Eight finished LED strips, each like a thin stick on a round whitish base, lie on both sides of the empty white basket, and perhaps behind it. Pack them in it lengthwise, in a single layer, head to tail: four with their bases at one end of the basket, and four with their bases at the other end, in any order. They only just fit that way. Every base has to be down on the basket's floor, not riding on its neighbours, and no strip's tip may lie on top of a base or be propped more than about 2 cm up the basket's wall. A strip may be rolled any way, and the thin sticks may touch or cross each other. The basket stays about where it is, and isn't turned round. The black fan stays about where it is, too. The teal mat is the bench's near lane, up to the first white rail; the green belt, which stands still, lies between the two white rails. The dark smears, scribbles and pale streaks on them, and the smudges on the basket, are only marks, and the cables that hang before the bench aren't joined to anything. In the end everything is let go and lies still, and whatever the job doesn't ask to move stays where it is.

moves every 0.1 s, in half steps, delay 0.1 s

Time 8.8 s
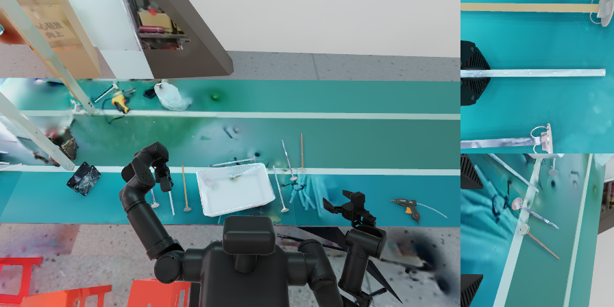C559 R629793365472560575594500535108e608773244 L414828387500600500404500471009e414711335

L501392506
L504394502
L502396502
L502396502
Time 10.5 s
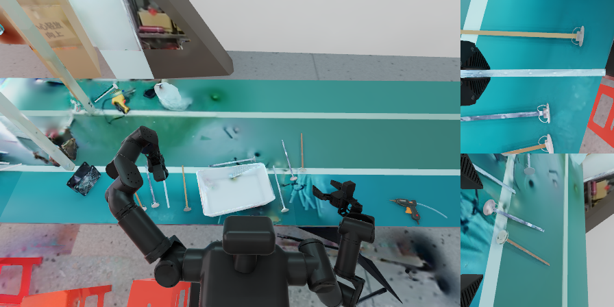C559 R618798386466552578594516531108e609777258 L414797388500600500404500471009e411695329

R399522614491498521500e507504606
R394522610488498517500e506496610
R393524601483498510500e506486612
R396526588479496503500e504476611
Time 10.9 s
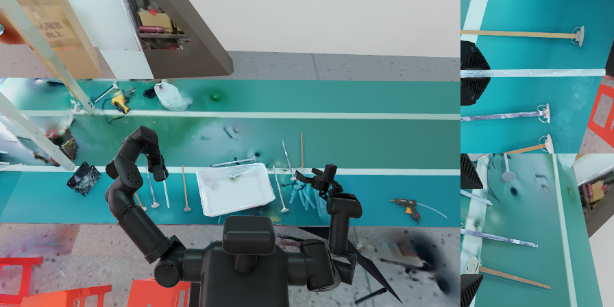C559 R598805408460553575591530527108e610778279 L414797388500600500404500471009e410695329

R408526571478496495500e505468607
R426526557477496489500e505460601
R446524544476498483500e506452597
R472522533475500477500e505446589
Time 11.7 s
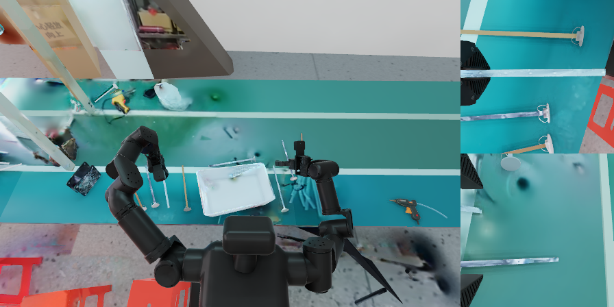C559 R581816424476582552597517517108e612761314 L414797388500600500404500471009e410695329

R546494504487504474500e505454539
R544490503490504481500e504462529
R538490501494504485500e504472519
R524492501497502490500e503482510
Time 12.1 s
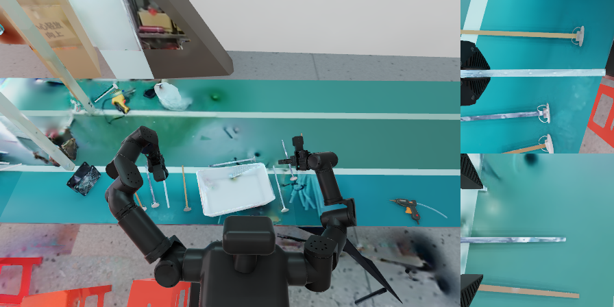C559 R589815424492589545599503513108e613753321 L414797388500600500404500471009e410695329

R510498499e501492506
hold
hold
hold
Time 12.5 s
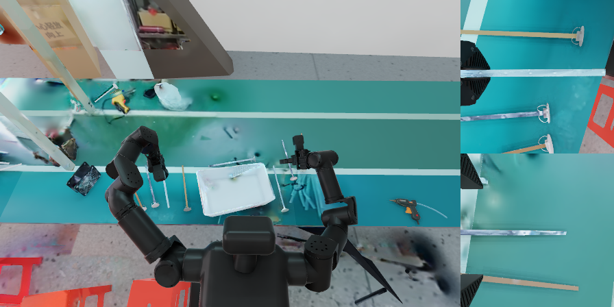C559 R591815424495590544599500513108e613751322 L414797388500600500404500471009e411695329

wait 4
L508500503500500498492e502500502
L531498514503498492492e506498503
L561494530508494487492e509494505
L591486546512492481492e513488506
L618476553515490474492e517484506
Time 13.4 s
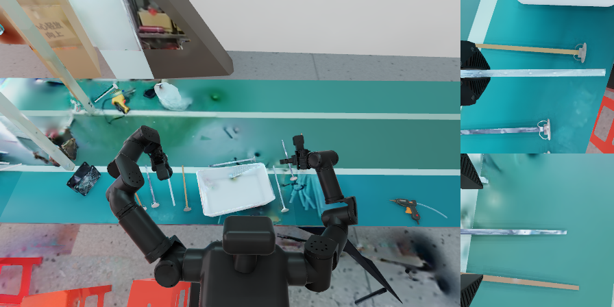C559 R591815424495590544599499513108e613751322 L422797391507600504405508469009e412694330

L639466562516488470492e521482509
L651458565516484468492e525482509
L663450567517480464492e527478509
L665442563515476462492e531476508
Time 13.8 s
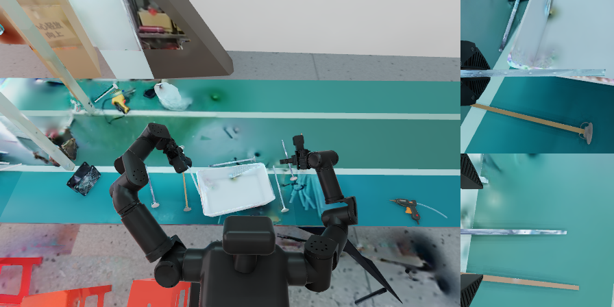C559 R591815424495590544599499513108e613751322 L451790404528594517414533460009e416691332

L662438559511474461492e535474508
L655436554509470463492e537474509
L641440548504466466492e537474507
L626448538500464468492e539474507
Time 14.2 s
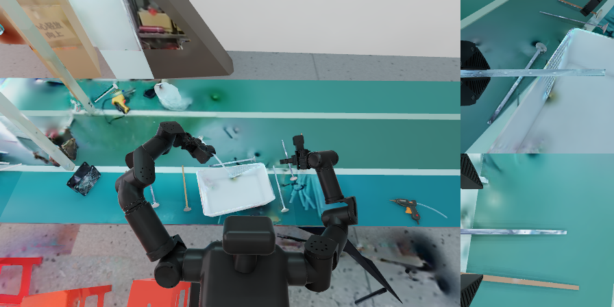C559 R591815424495590544599499513108e613751322 L483778416548582532438558447009e423686333

L607462531497462473492e542474505
L586478521493460479492e542472503
L568494506488458484492e542474501
L545512494485458492492e540474499
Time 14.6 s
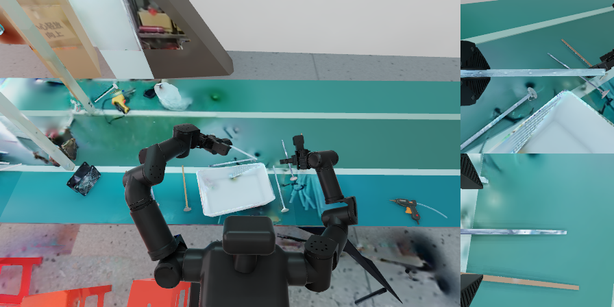C559 R591815424495590544599499513108e613751322 L505771423550573546473564428009e432680334

L529528479484460498492e540476499
L512540467481462504492e540476499
L496550453479464507492e539478497
L483552443480466512492e537480497
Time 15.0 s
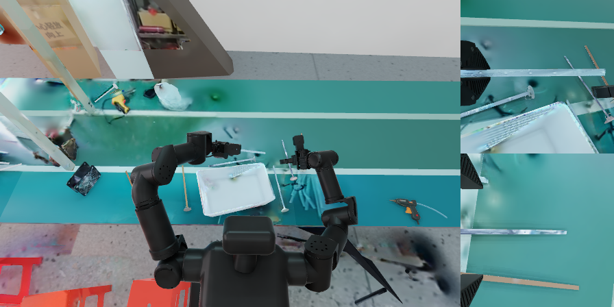C559 R591815424495590544599499513108e613751322 L507778419537579549494555416009e439676334

L474554434482470516492e535482494
L470550430482474518492e531484496
L466544429482478518492e527486495
L468534436486482516492e523488495
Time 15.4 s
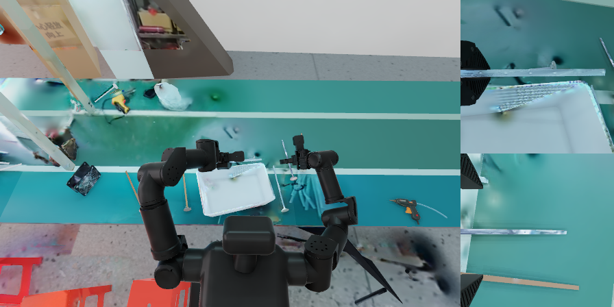C559 R591815424495590544599499513108e613751322 L500790405518588543508542410009e445673334

L470526446488488515492e519490494
L479518457491492511492e515492496
L487508476495494505492e508494497
L497500492e504496499
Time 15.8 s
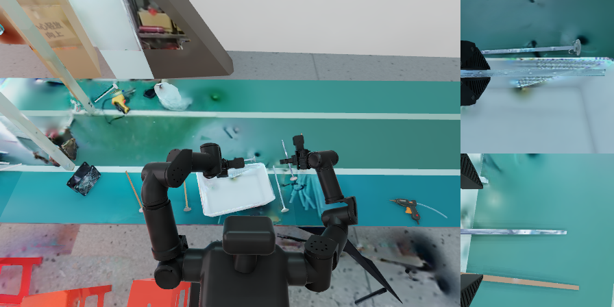C559 R591815424495590544599499513108e613751322 L495795395506593537513536408009e448672333

hold
hold
hold
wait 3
R500504500500500500460 L502512500
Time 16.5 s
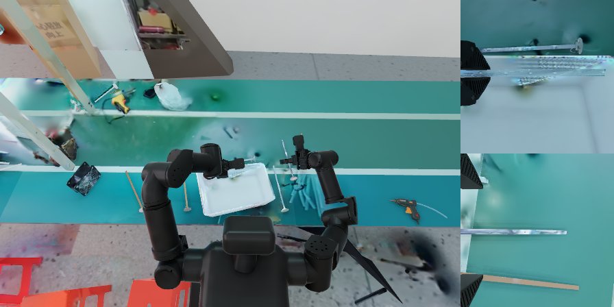C559 R591815424495590544599499513108e613751322 L494795395505593537513536408009e449671333

R500510500500502500460 L502524498
R500514500500502502460 L504534497
R498516498498500502460e506494501 L502534498498502500492e473544525
R496516498498500500460e508492501 L502534498e465548526
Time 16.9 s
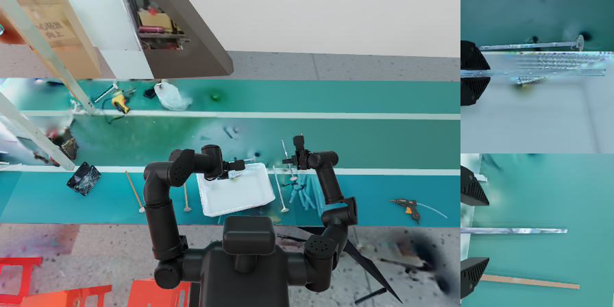C559 R592816424495590544599500512067e613751322 L495799395505593537513536408009e449674335

R502512500500500498465 L508532497
R500508500500500500478 L508522497
R500510500500500500490 L502522500
R500512500 L504528500e482538516
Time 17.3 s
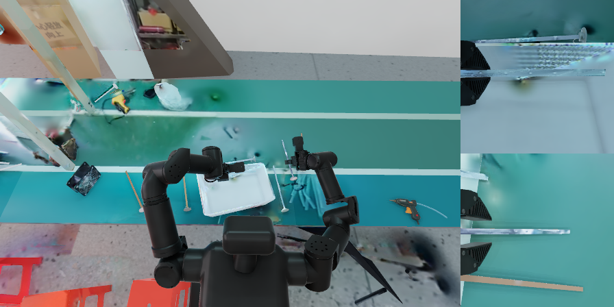C559 R592818424495590544599499512029e614750322 L495804395506593537513536408009e445682339

R498514498 L502534498e477546519
R498516498 L506534497498502500492
R498518498 L506532497
R498518498500502502500 L504532499
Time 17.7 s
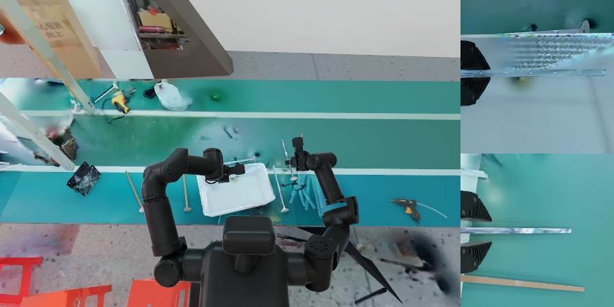C559 R592820424495590544599499512028e614751322 L496810395505593537512536407009e443687341

R496514498 L502524498e485532510
R496512498e504496500 L500524500e481536510
R496512500e504494500 L504528499
R502514498 L502532498
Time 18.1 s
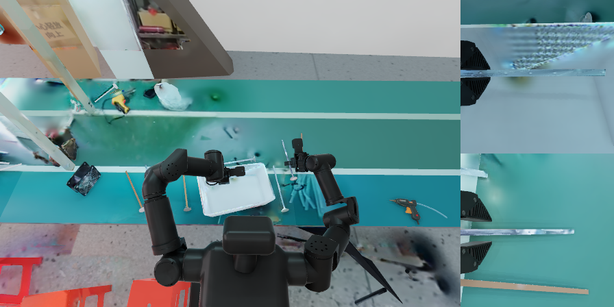C559 R592823424495590544599500511028e614751321 L496815395505593537511536407009e442693343

R500512500 L500532500
R498514500 L498534500
R498516498 L498534498e491536507
R496512498 L500526498e487532504
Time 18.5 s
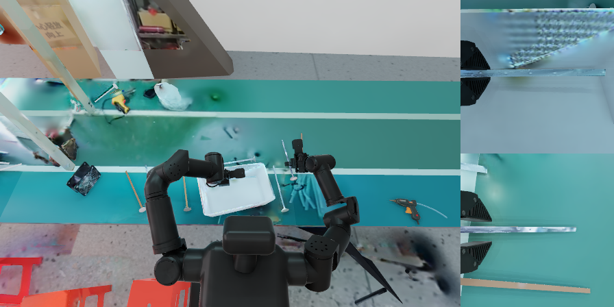C559 R592825424495590544599500511028e615751321 L496820395505593537511536407009e442697344

R494512497 L502518496
R494514499 L502512500
R494514497498500500471 L500508500500500498514
R494508497498500500471 L500504500500500498510
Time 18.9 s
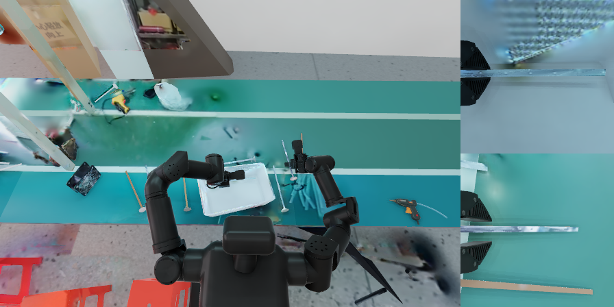C559 R592827424495590544599500511024e614751321 L496823395505593536511536407009e441701345

R494502499500500500480 L498504500500500500508
R494502499500500500491 L500504498
R494502499500498500491
R496502500500500502491
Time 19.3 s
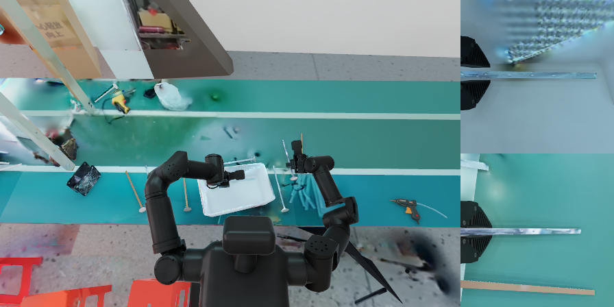C559 R592827424496590544599499511009e614751321 L496824395506593536511536407017e441701345

hold
R498458500 L498462500
R500416500 L498422502
R501386510 L503396506
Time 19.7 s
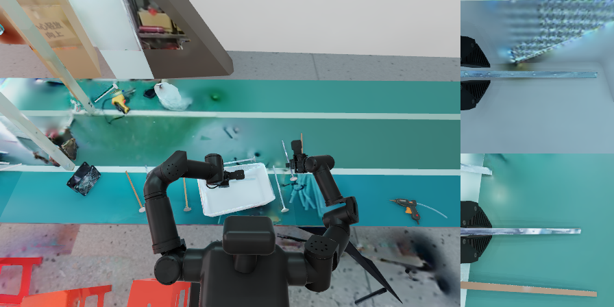C559 R591823423495591542599500511009e614751322 L496820394505593536511535407017e440699344

R505384511 L505394505
R503388506 L504396500502500498510e477444473
R503386508e516448518 L504396502502500498510e479448471
R499430508e513460512 L506438501500500498508
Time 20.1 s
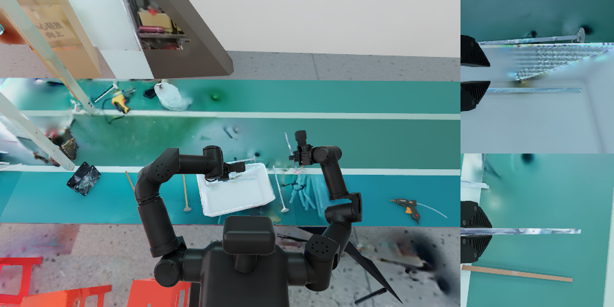C559 R591802423495590542599500511009e615745325 L496800394505593536511536407022e437687340

R511474507 L506474503
R504500499 L500498496
R504500500
hold
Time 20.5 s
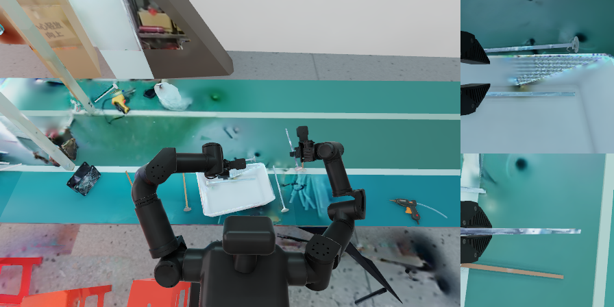C559 R591796424495590543599500511009e617741326 L496795395506593537511536407027e436684338

hold
hold
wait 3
L492500503500498500500e496498498
L473502509500492496500e485496492
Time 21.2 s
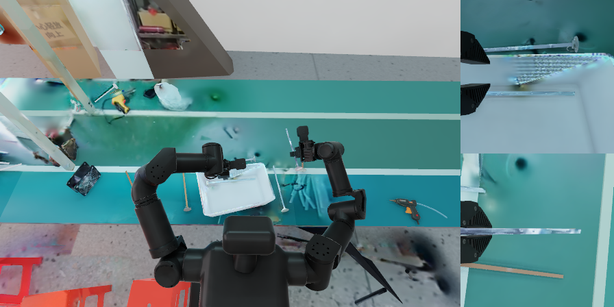C559 R592796424495590543599500511009e617741326 L496794395506593537512536407027e435684337

L445506517501482492500e468492484
L414508526503472488500e451490476
L391506531504462484500e438488466
L371506532506454481500e427490457
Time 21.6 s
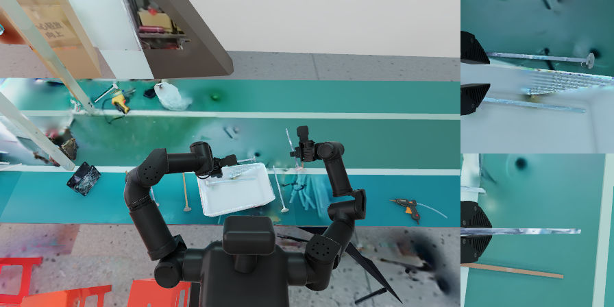C559 R592796424495590543599500511009e617741326 L485795398508592539528535411027e428682334

L355504532509446477500e420494448
L340506524509438473500e415498439
L331508517512432469500e414504433
L324512506514426469500e416514427
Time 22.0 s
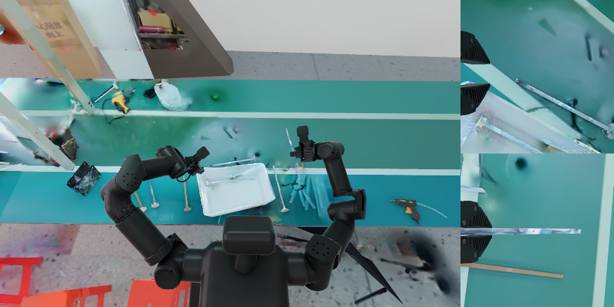C559 R592796424495590543599500511009e617741326 L456796404508588548567531433027e412682323

L318520491514424471500e421522426
L324528474512424471500e427530424
L330540457509424473500e434538427
L346548442507426477500e446542433
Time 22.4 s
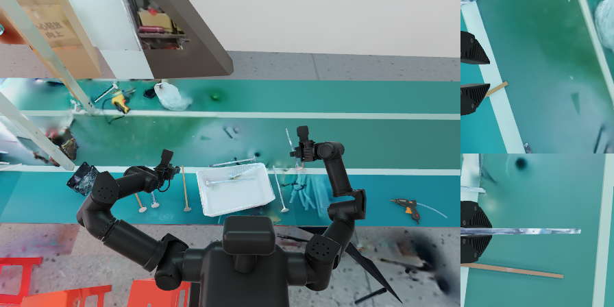C559 R592796424495590543599500511009e617741326 L421800402497582558597516482027e396687308

L365556433504432480500e455542442
L390556430502442484500e464540451
L416554431500452488500e473536460
L440542444499466492500e481528471
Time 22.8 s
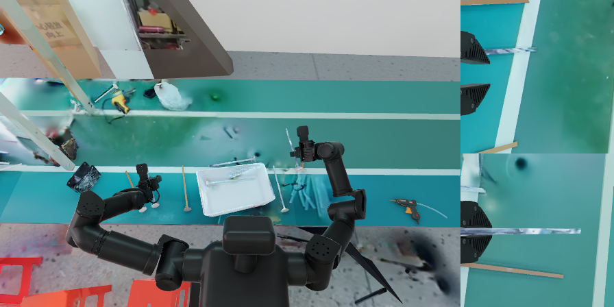C559 R592796424495590543599500511009e617741326 L396810390482581556596502527027e387694297

L466526464499480496500e490516483
L484510486500492500500e497506494
L496502498
hold
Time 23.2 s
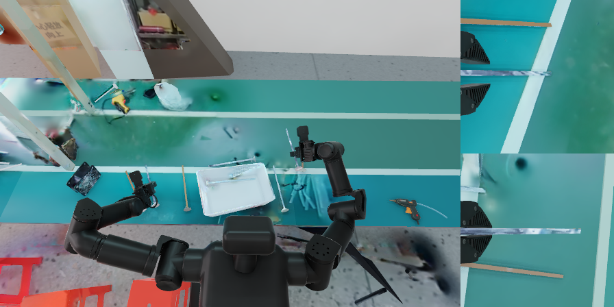C559 R592796424495590543599500511009e617741326 L390814384478582553592500539027e385698294

L498502498
L496502498
L496502498
hold
R496496503502498498491e500498502
R488492515506496499491e500494504
R476482531512492498491e499488506
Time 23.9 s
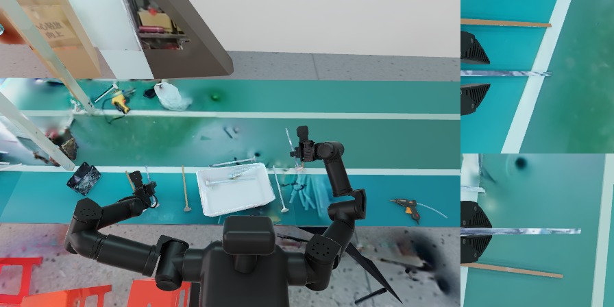C559 R591796425495589544599500512009e617740326 L390815384478582553592500539027e385698294

R464472546517488496491e499482510
R449462556523482495491e497478512
R434454562527476493491e499474512
R418450560531468492491e500470512
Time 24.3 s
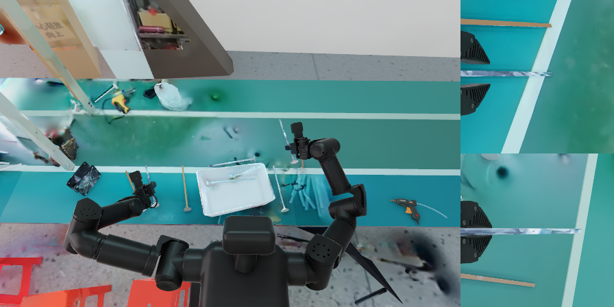C559 R583790435492583556598495521009e617737327 L390815384478582553592500539027e385698294

R400444556533460490491e500468512
R384448540532452488491e501466510
R369454518530442488491e503464510
R362466491526436485491e505464507
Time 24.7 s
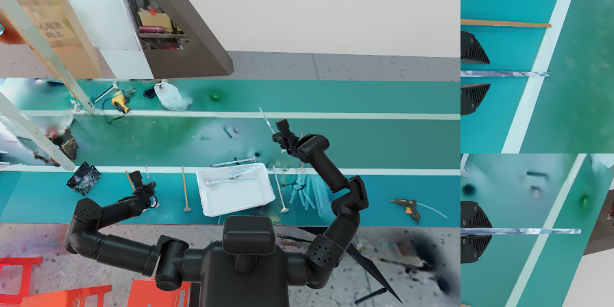C559 R561779445477569569586482547009e617731330 L390815384478582553592500539027e385698294

R362484461522432483491e505466505
R364502431517426480491e508466503
R381524403509426477491e508468501
R403542385505428476491e508470499
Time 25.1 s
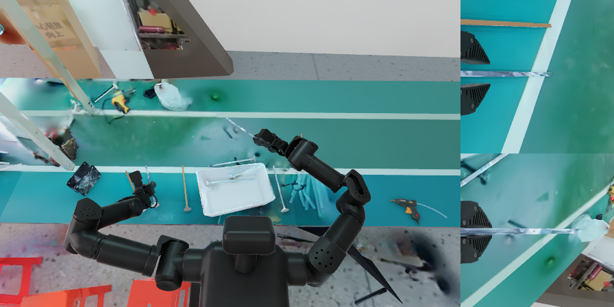C559 R530777433449565556544463582009e619723330 L390815384478582553592500539027e385698294

R425554374501432476491e508472497
R452562371497440475491e508474497
R473556380495448477491e506478497
R489550398494456481491e506482497
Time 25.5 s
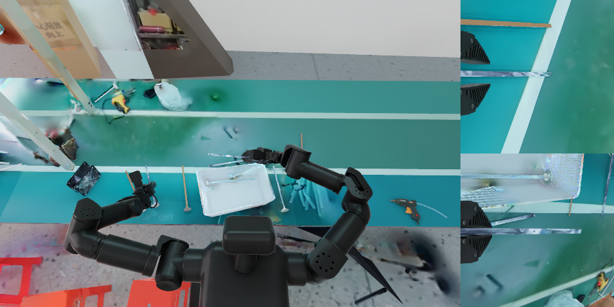C559 R519787410440573533502460592009e620719330 L390815384478582553592500539027e385698294

R498536423496468485491e504488497
R502522454497482492491e502492498
R500508480498494498491e502496498
R500502496
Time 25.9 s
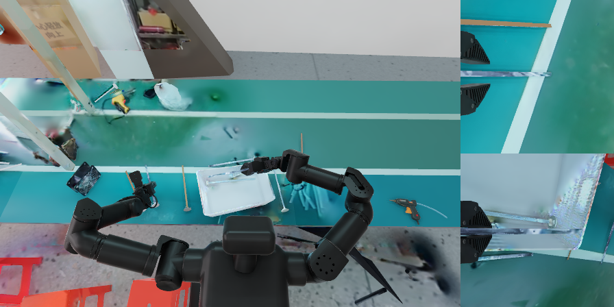C559 R519794397442579519481464591009e621717329 L390815384478582553592500539027e385698294

hold
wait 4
R496512498 L500504500
R496524498 L500510500
R499534494498496500491 L502512502
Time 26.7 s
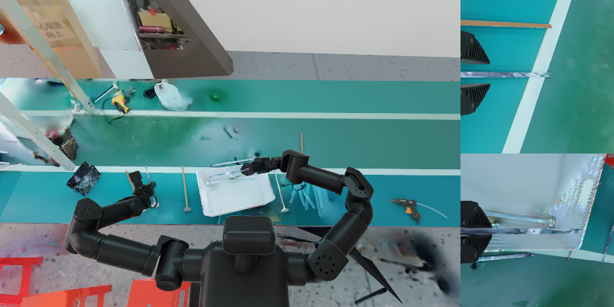C559 R519795397442579520481463591009e621717329 L390815384477582553592500539027e385698294

R499536494 L502512502
R500536496 L502512502
R499534496 L502512500
R499524496 L502508502
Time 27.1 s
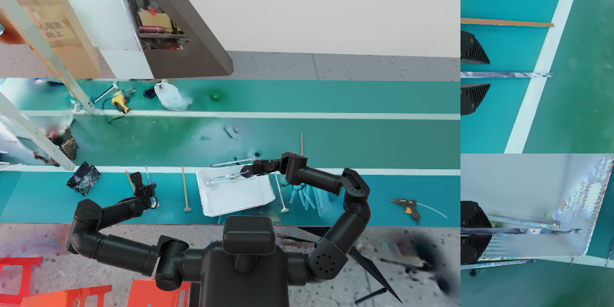C559 R519801396442579518480464591009e620719330 L389818384477582553592500539027e385701294

R499524496500498500491 L502508502
R499530496 L502510502
R499536496500498498491 L502512500
R497536494 L502512500
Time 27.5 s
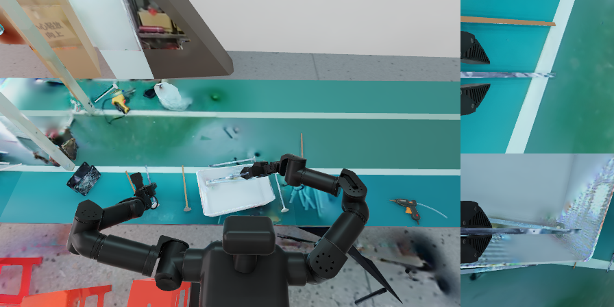C559 R519806396442579518479464591009e619722330 L389820384477582553592500539027e384703294

R497534496500498500491 L502512500
R499536494 L502514500
R500526496 L502510500
R499524496 L502508500
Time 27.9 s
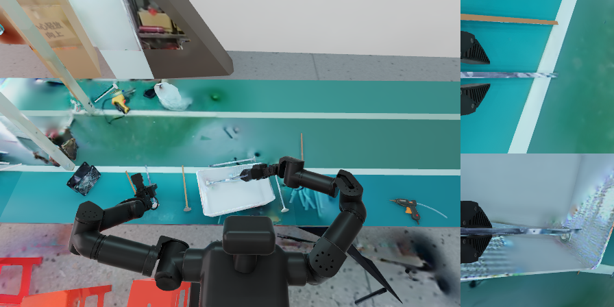C559 R519811396442579518478464591009e617724331 L389822384477582553592500539027e384705294

R498528498 L502510502
R499536496 L502512500
R500536496 L502512500
R500534496 L502512500
